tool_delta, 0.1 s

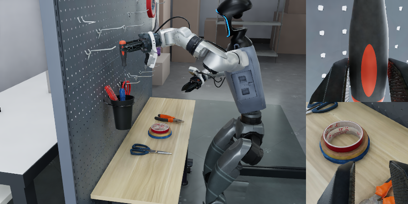R 164 490 1434, -76 36 -55, -58 1 81, 24. L -104 192 1012, -96 19 -22, 23 3 -97, 24. Camera 664, 0 36 93, 100 0 0

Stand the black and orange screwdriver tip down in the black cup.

R500500500500500500501 L532500506500500500476
